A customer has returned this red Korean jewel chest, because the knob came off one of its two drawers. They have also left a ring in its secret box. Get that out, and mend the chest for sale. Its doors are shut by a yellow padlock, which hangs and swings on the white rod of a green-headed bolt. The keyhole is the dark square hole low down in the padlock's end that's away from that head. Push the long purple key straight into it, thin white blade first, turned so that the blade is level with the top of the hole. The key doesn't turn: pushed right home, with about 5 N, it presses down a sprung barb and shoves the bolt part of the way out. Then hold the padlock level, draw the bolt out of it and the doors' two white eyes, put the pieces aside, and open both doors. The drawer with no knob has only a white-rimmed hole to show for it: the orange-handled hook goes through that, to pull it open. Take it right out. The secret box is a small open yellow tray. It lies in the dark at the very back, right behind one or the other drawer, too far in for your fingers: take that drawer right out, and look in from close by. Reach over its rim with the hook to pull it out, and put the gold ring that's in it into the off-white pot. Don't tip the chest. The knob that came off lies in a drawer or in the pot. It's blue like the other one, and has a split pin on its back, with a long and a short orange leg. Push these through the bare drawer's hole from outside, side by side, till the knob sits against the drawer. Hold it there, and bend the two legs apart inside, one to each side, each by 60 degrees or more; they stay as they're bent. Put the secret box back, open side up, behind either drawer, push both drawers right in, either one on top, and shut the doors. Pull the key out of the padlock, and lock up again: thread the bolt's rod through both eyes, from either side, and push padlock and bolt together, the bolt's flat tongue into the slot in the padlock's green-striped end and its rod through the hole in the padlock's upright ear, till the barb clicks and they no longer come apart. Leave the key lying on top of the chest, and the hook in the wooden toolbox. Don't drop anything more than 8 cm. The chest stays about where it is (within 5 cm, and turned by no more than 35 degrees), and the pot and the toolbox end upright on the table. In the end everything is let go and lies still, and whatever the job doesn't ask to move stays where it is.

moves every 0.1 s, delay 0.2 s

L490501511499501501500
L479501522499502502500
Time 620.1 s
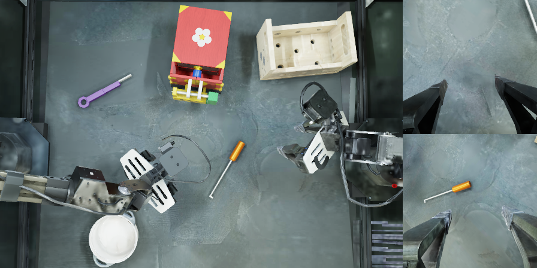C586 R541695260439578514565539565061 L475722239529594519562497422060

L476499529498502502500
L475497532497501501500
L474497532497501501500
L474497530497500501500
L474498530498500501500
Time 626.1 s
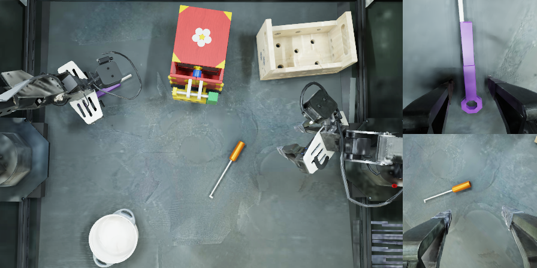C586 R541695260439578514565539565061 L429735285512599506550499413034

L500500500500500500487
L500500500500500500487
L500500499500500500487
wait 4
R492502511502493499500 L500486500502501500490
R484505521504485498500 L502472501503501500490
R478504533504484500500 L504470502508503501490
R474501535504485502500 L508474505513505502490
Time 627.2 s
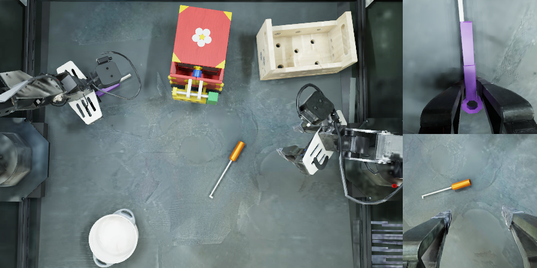C586 R540697260440579511560535572061 L429734285511599506550500413013

R472500535505486504500 L511482506519508503490
R471499535506485505500 L512486507522509503490
R471499536508487507460 L512489506523510503490
R472500537510488507460 L509491505523511504490
R472500537512489508460 L508491505523511505490
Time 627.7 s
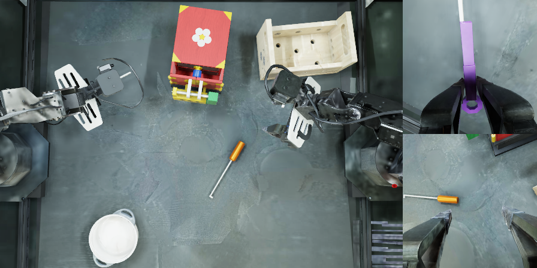C586 R531701273438579502536526590054 L430727286508596528545521413013

R472499538514490508472 L508492505522510506490
R472499536514493508485 L508492505522510506490
R471497534513495507500 L507493505523510506490
R468495526509498506500 L507492505523510505490
R467494520506500504500 L508492505523509505490
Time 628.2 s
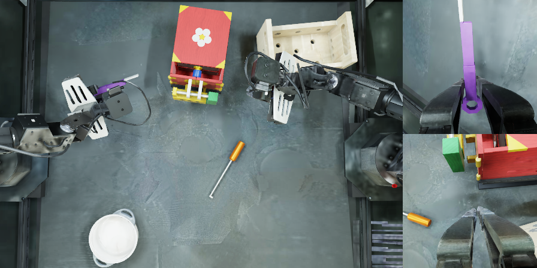C586 R521704285432573504515509598000 L434725288508583556532551420013

R476493512503501503500 L508492505523509505490
R486493504502499503500 L508491504523508506490
R493492502 L507491504523508506490
R495492502 L507490504523508505490
R495492502 L508490503523508504490
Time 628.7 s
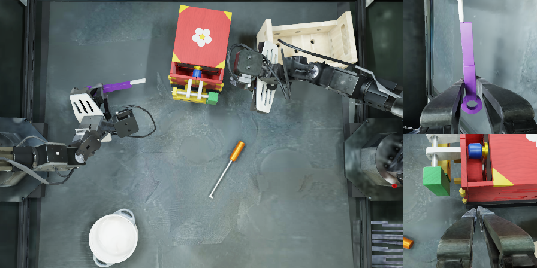C586 R513705291430571508514503599000 L437723290512561578519576438013

R496491502 L507491503523508504490
R497493502 L507490503523508504490
R498495501 L507490503523508504490
R499495501 L507490502523508504490
R499497501 L508490501523508504490
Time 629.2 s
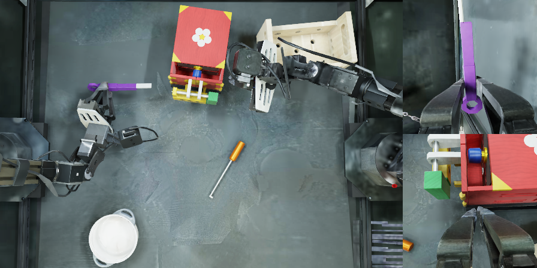C586 R512704291429570508514503599000 L440721292518534592507593464013

R500497501 L511490500521507503490
R500498500 L514490499519507502490
L512493499512504500490
L512494498506502498490
L512495498503501498490
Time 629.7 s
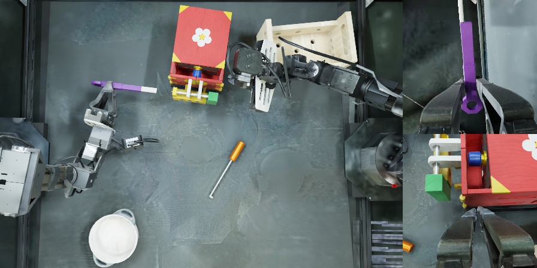C586 R512703291428569508514503599000 L443719294527508596497600492013

L512496498502501498490
L511496499
L510496499503500499490
L509496499503500499490
L509496499503500499490
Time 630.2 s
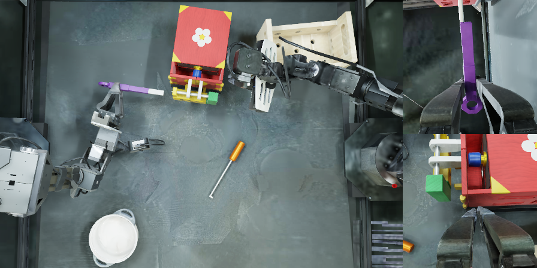C586 R512703291428569508514503599000 L447718293529506596497600495013

L507495500
L504496500
L502496501
L501496501
L502495501
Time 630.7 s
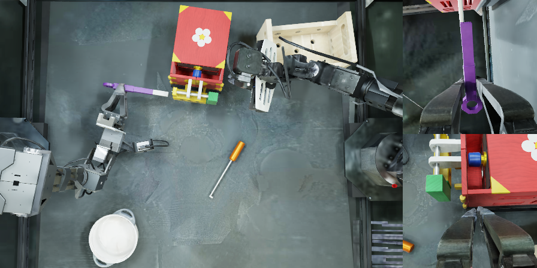C586 R512703291428569508514503599000 L449718293529504596497600497013

L502495501
L501496501
L500498501
hold
hold
hold
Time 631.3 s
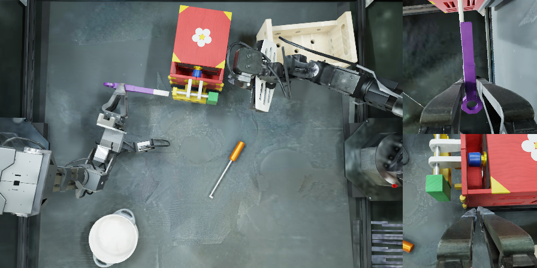C586 R512703291428569508514503599000 L450717293529503596498600498013

hold
R498500500 L502499500
R496499500 L505498499500500499490
R495500500 L508497499501500498490
R492499499 L505498499
R489499499 L503499499
R490499499
R493499500
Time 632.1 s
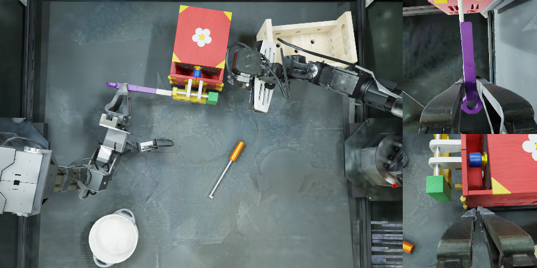C586 R511703291428569508514503599000 L452716293528501596500600499013

R495499500
R496499501
R496499501
R496499501
R497499500
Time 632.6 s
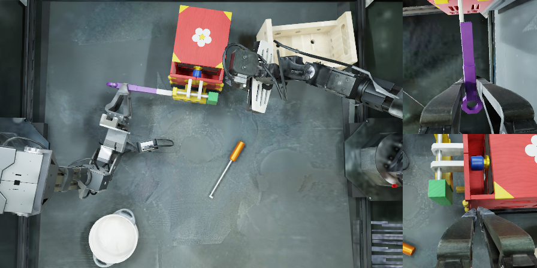C586 R510703290428569508514503599000 L452717293528501596500600499013

R498500500
hold
L503500499
L505500499
L506501499
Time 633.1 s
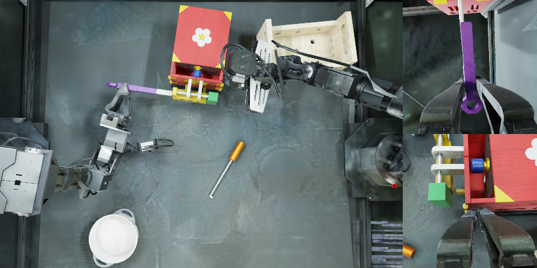C586 R509703290428569508514503599000 L452717293528501596500600499013

L507501499
L508500499
L508500499
L508501499
L508501499
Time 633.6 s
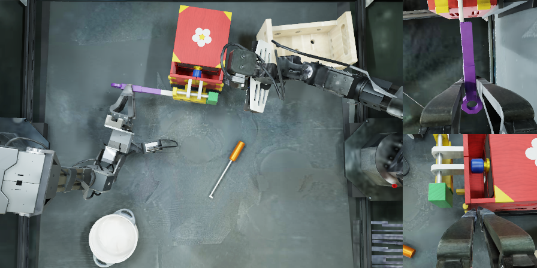C586 R509703291428569508514503599000 L455717292528501596500600499013

L507501499
L508500499
L508500499
L508501500
L507501500
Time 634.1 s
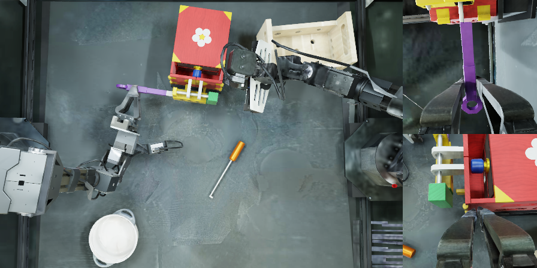C586 R509703291428569508514503599000 L458717292528501596499600499013

L508500500
L508500500
L508500500
L508500500
L508500500
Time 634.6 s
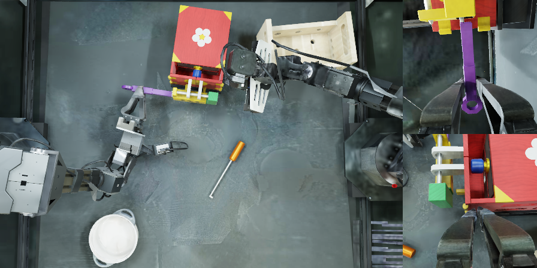C586 R509703291428569508514503599000 L461717291529501596499600499013

L508500500
L508500500
L508501501
L508500501
L509500500
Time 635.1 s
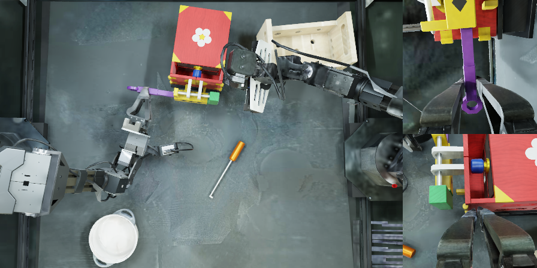C586 R509703291428569508514503599000 L464717291529501596499600500013

L508500500
L508500500
L508501500
L509500500
L509500500
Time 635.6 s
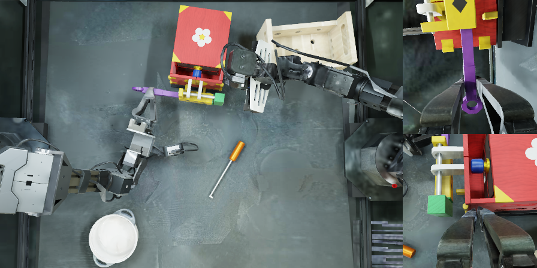C586 R509703291428569508514503599000 L467717290528501596499600500013

L509500500
L508500500
L509501500
L510501499
L510501499
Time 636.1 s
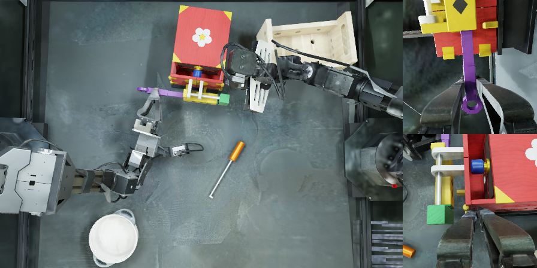C586 R509703291428569508514503599000 L470717290528501596500600500013

L510500499
L510500499
L510500499
L510500499
L511500498
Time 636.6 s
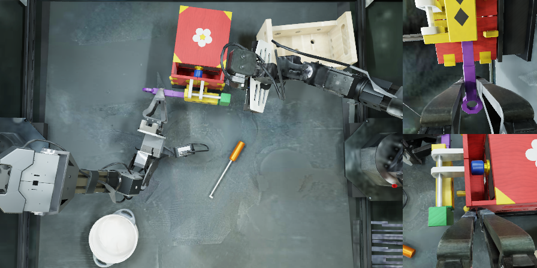C586 R509703291428569508514503599000 L473717290528500596500600500013

L510500498
L510501499
L510500499
L510500499
L510500499
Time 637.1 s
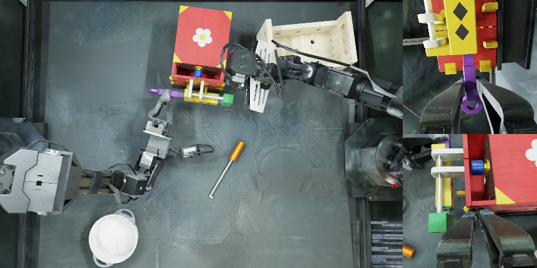C586 R509703291428569508514503599000 L476717289528500596500600500013

L510500499
L510500499
L508500499
L508499498
L507499498
